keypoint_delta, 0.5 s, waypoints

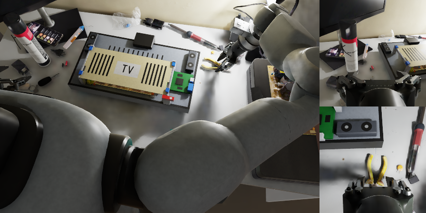R 239 849 553, -34 94 8, 25 1 97, 53. L -462 684 422, 40 56 72, 90 -9 -43, 99. Camera 865, 0 92 40, 100 0 0

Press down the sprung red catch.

R481400451512500547489500457 L555516514521437484610516446
